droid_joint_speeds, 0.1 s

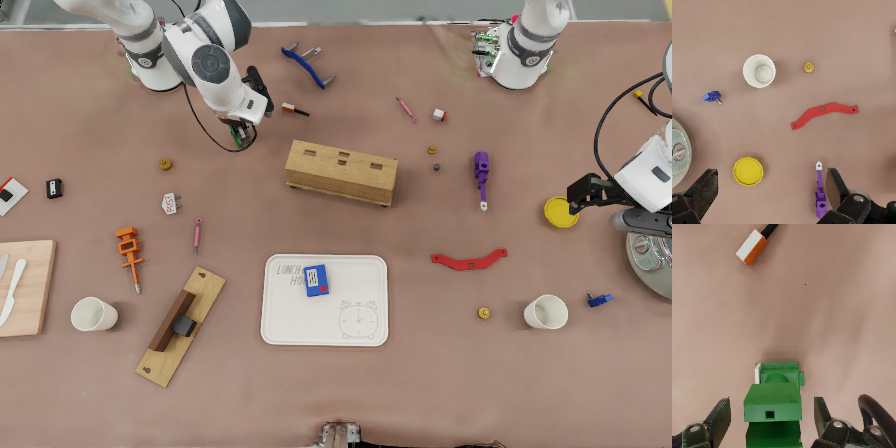R joints 31 -3 13 -151 8 135 -78, 243 -263 89, -23 -11 -97, 85 45 -25, 67. L joints -1 5 -8 -95 2 104 0, 598 446 380, 4 1 -100, -16 -99 -2, 84. Camera 852 20 1050, -33 -2 -94, -1 100 -2

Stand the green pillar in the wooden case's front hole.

[0.00, 0.00, 0.00, 0.00, 0.00, 0.00, 0.00, 0.20, 0.00, 0.00, 0.00, 0.00, 0.00, 0.00, 0.00, 0.00]
